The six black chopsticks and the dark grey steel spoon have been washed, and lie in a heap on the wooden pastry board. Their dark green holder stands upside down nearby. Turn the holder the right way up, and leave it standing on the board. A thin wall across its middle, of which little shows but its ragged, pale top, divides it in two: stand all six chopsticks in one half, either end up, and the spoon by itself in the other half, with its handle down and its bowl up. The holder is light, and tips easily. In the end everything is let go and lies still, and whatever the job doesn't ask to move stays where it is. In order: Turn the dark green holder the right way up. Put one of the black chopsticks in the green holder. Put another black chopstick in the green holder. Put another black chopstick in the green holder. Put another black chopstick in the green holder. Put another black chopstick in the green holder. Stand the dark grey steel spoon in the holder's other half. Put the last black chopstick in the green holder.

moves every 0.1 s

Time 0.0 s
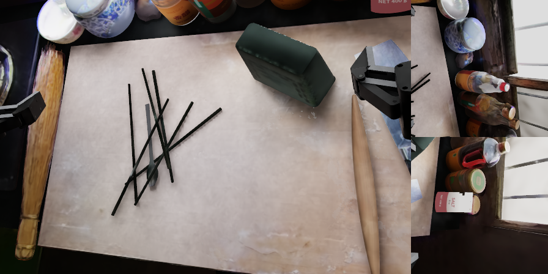C563 R512615306499555583600499502107e514612189 L373622317531560574594495465107e371612204

R495508501502495501500
R490516503504491502500
R486531500503487502492
R484536501504484502492e537477475
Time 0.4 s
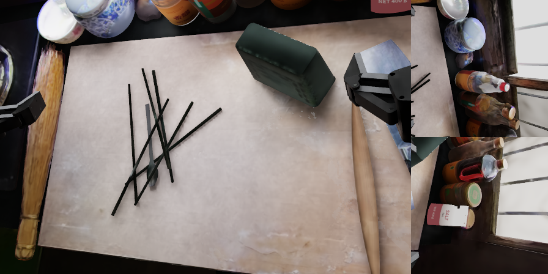C563 R508620309485548586599502516103e520607182 L373622317531560574594495465107e371612204

R490529498501490501493e529483486
R490528498501489502493
R483528503506485503495
R491527500503490501500
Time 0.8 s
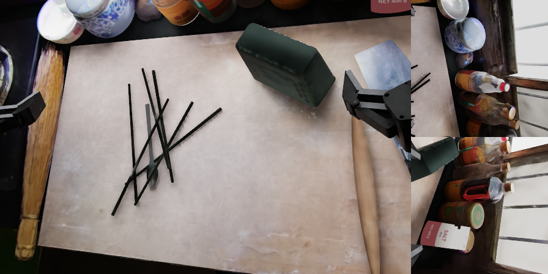C563 R503631310468542585594503534095e530602179 L373622317531560574594495465107e371612204

R489527500502490502500
R484527504505485503500
R490523502503490501500
R491523503504490501500
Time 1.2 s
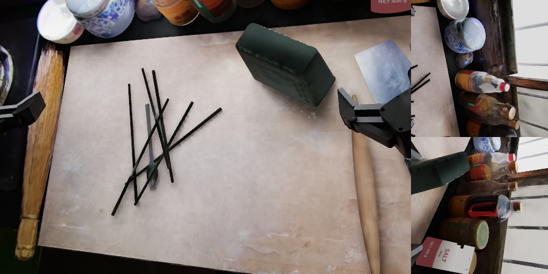C563 R497640311453536581587504549094e533603182 L373622317531560574594495465107e371612204

R484527505506485503500
R490524504503490502500
R491519505503491501500
R488520504505489502500
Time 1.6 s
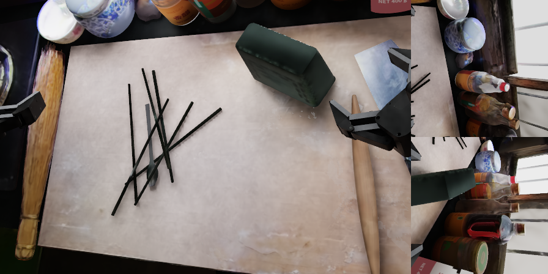C563 R492648312439529574577503563094e533606189 L373622317531560574594495465107e371612204

R489522504504490502500
R493513503502494501500
R495510503502495501500
R494510503503494501500
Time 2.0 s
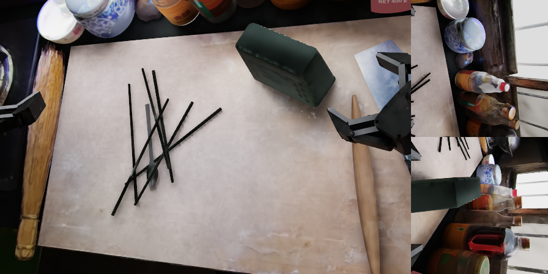C563 R489654313431524568570501571094e532608196 L373622317531560574594495465107e371612204

R494511503502495501500
R494508503502496501500
R495507502501497500500
R496506501501497500500
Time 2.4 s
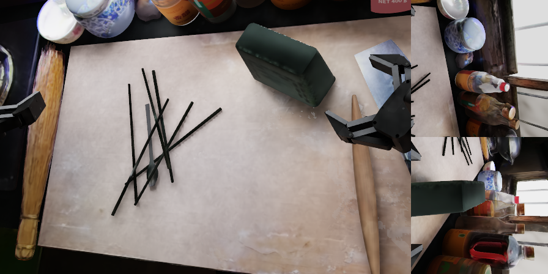C563 R488658313427522564566500575094e531610201 L373622317531560574594495465107e371612204

R496505501501497501500
R496506502501497501500
R496505502501497501500
R497503501
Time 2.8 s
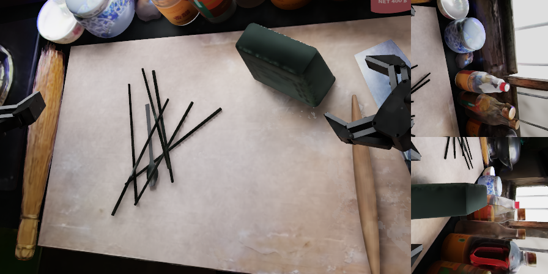C563 R487659314424521562563500577094e530611204 L373622317531560574594495465107e371612204

R498501501
hold
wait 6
R494502503
R487504507
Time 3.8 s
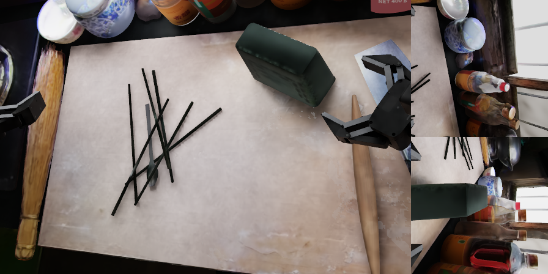C563 R485660315424521561563500578094e529611206 L373622317531560574594495465107e370612204

R481505511501500500493
R479506514501500500493
R481505514501500500489 Le491497497
R484503514500500500493 Le490496497
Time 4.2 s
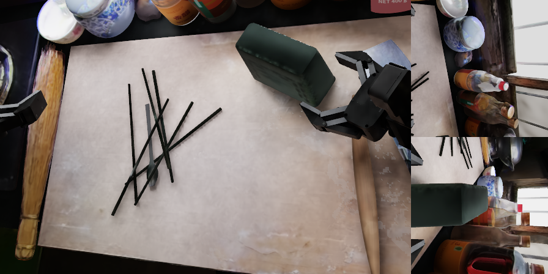C563 R477663319424520561563499578084e524613211 L374622317531560574594495465107e369612204

R486503513500500500490 L497500499
R486503512500500500493
R492502507500501500460
R497500503500501500460e504499504
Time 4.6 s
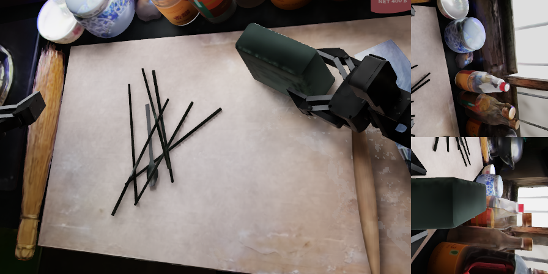C563 R473664323424520562563499578067e521614215 L373622317531560574594495465107e368612203

R500500500500500500460e506498502
R501500499500499500460
R501500500500500500460
R501500500500500500460
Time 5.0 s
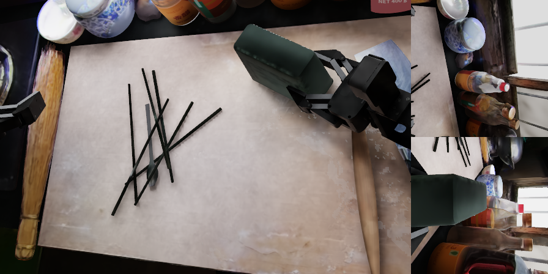C563 R472664323424520562563499578059e523614215 L373622317531560574594495465107e368612203

R500488501500501499490
R498475501
R488470502498505497490 Le492497497
R479473503495509495490 Le491496497
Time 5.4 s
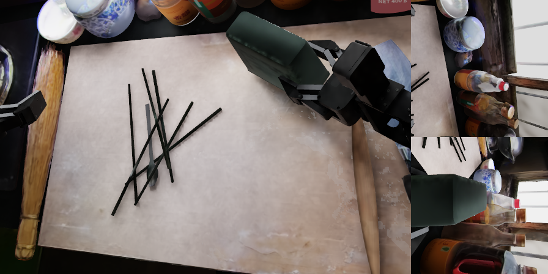C563 R470656325429526566568499574059e524613210 L373622317531560574594495465107e367611203

R476476500496507496490 L498501499
R473478501495508496490
R470479503494510495490
R473479502497507497490e493502502
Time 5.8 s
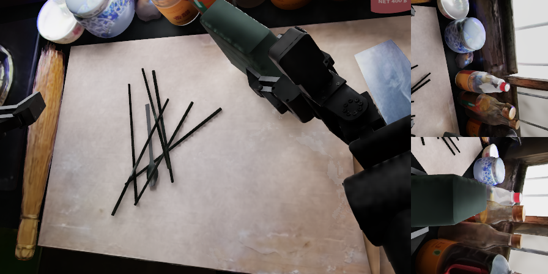C563 R460648326441536572577499564059e519614205 L373622317531560574594495465107e366611202

R485488500491507509490e494502501 Le491496498
R496497500484509519490 Le490496498
R500498502477515528490 L497500500
R501498501472519534490
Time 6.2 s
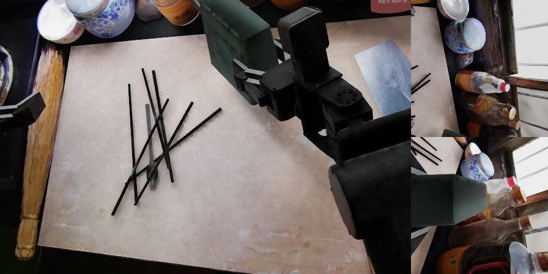C563 R458647326441538571581531550059e513616205 L373622317531560574594495465107e364610202

R502497501471521537490e463503497
R503497502470521538490e475501501
R504501502470519536490 L502503499499504501500
R503500502471519536490 L505505498497509501500e472489501
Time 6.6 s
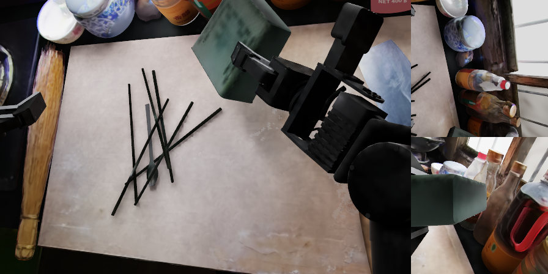C563 R457646325441537572549587495059e501616204 L375623317534561572592495461107e361609202

R503501502470520536490e502500498 L508509496495515502490e462484504
R502503501469520537490e503499495 L505511496495517505490
R498505497469518537490 L508512495495518505487
R497505497470517536490 L509512494495519504492
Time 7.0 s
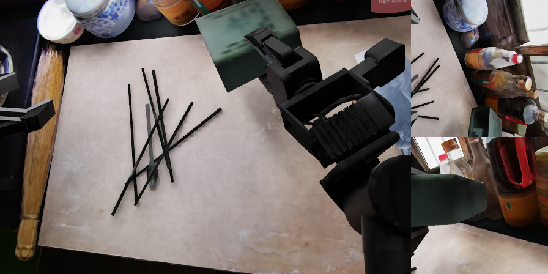C563 R459647326442538572491585448059e500616202 L378626315547567558580496440094e347602206

R497502498470518537490e499499492 L509513495495519505490
R496501498470518537490e502499493 L508513495495518505493
R495500497470518536490 L509512495495519505490
R496499498470518536490 L509511496496519506493
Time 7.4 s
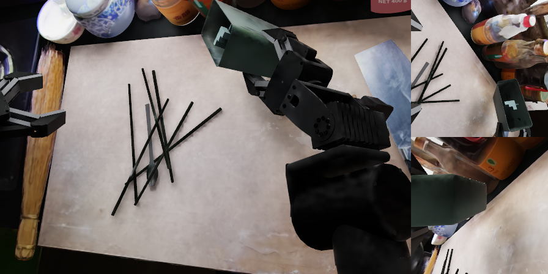C563 R458648325442538572437535430059e499616200 L381631313555574539561496421082e335594212

R496496499476515530490e502500502 L509510496497518506489
R497496500482512524490e506501505 L509510496497518506492
R498504500491505512490 L509511497497519506490
R499513500498501503490 L508510497498519506493
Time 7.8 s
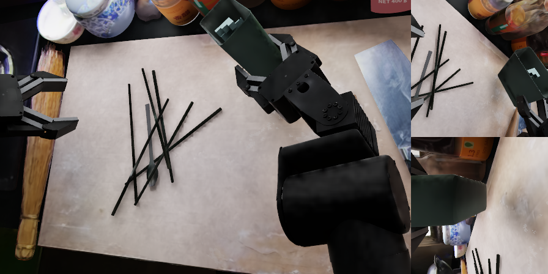C563 R457649325441537572423501436059e500616201 L385636310557579520538496408070e327587221

R504516496 L508510497499518507490
R508514491e519499494 L508510497499518507493
R511511487499500499490e522498492 L509510497499519506489
R511509485498499497490 L508509498500519506492
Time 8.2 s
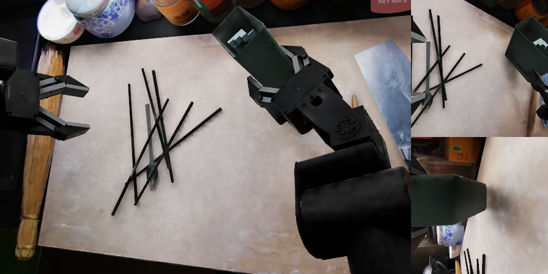C563 R461653322442538572423501437059e505615199 L388640308553585504512497401058e324582231

R509507485497499498490 L508509498500518506490
R511509485496499497490 L509509499501518506493
R512512485495500496490 L510508499501518506490
R511513485494500496490 L510508499501518506493
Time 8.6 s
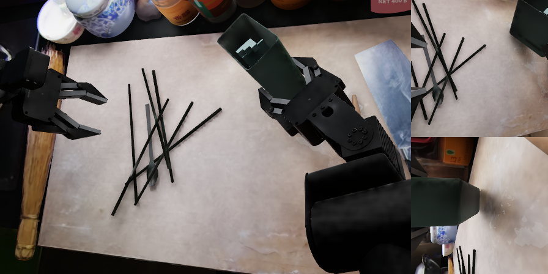C563 R465656317443543570423502436058e508615195 L391645306544590491485497401047e325581240

R510514484493500496490 L510508499502518505490
R510516484493500496490 L511508499503518504492
R509517485493500495490 L511509499503518505489
R510516486493500495490 L511509498503518505493
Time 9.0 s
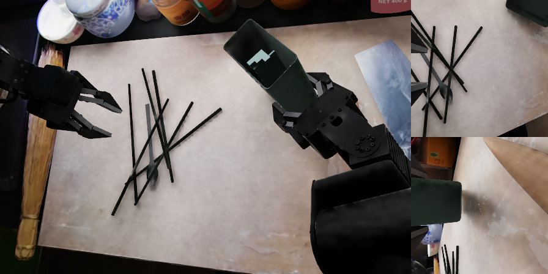C563 R469661312447553566423501437058e510614193 L394649305532593484459499409035e328584246

R508514488494500495490 L512508498503517503490
R506513490495500496490 L510506499502514503493
R505511491495499497490 L508505499502511502495
R503507494497499498490 L506502500501506500500
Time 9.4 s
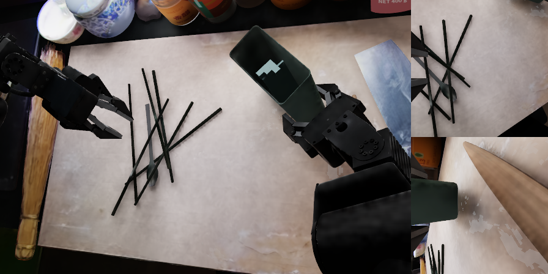C563 R472665308449560562423501436058e511613193 L397652305525595482443499418026e331586249

R502505496498500498490 L504502500501504501493
R501506496 L504503500501505501494
R502507496498500499490 L505503499501506500500
R503507495497500498490 L504502500501505501500
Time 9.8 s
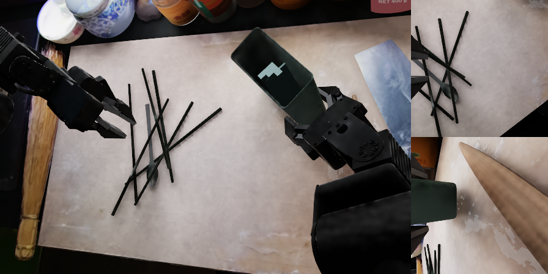C563 R472666307450561561423501437058e512613193 L398653304522596482437499422021e332587251

R503507495497500498490 L504502499501505501500
R502506496 L505502499501506500500
R501505497498499499490 L504502499501504500500e500496506
R501505497 L503501500e499496505
